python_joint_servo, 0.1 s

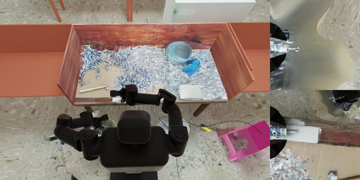R joints -71 -9 83 -97 -4 75 53, 463 91 27, 19 23 -95, 97 9 22, 28. L joints -54 57 -109 -89 40 25 -11, 309 299 -265, 10 -21 -97, -92 -38 -1, 25. Camera -160 10 1251, 50 -2 -87, -3 -100 1
right.servo_j([-1.240, -0.165, 1.450, -1.686, -0.076, 1.306, 0.921])
right.gripper.move(0.028)
left.servo_j([-0.949, 0.994, -1.905, -1.545, 0.700, 0.440, -0.185])
left.gripper.move(0.025)

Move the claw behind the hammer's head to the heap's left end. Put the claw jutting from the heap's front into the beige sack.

right.servo_j([-1.238, -0.171, 1.450, -1.690, -0.075, 1.303, 0.920])
right.gripper.move(0.034)
left.servo_j([-0.948, 0.993, -1.906, -1.540, 0.701, 0.441, -0.194])
left.gripper.move(0.030)
